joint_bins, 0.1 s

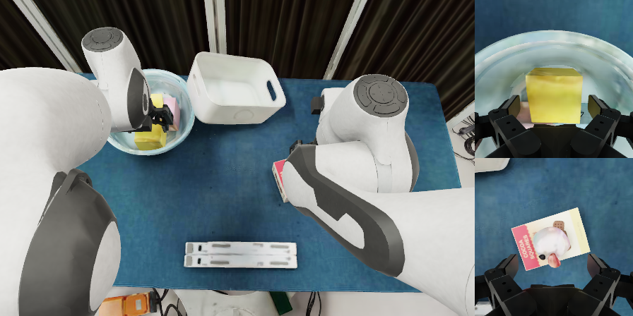R joints -8 -1 19 -143 -1 150 -37, 489 -155 166, 13 1 -99, 8 -100 0, 85. L joints -20 25 22 -123 -15 144 141, 569 272 79, -1 0 -100, -12 99 0, 85. Camera 186 7 859, 38 3 -92, 9 -100 1

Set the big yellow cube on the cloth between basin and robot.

128 128 128 128 128 128 128 254 129 130 127 128 127 129 129 255
